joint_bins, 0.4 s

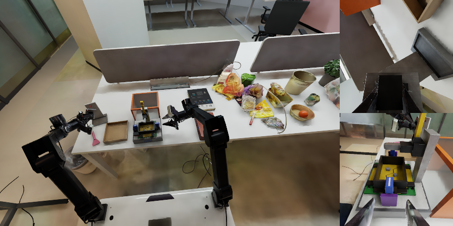R joints 11 127 96 -32 -69 -63, 442 -55 118, -2 95 -31, 100 3 1, 41. L joints 29 120 84 0 50 142, 533 444 123, 81 -43 -40, -16 49 -86, 28. Camera -89 -68 831, 64 -3 -77, -9 -100 -3

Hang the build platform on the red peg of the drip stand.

128 128 128 128 128 128 117 126 134 136 128 126 124 0
